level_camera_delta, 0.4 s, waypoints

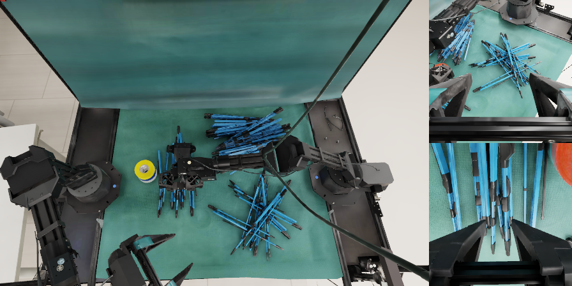R -125 915 256, -15 99 -2, 99 15 4, 26. L -78 615 25, 74 43 51, 58 -1 -82, 70. Camera 980, 0 90 43, 100 0 0

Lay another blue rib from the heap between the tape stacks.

R492521506500501500474 L500500500500500500501
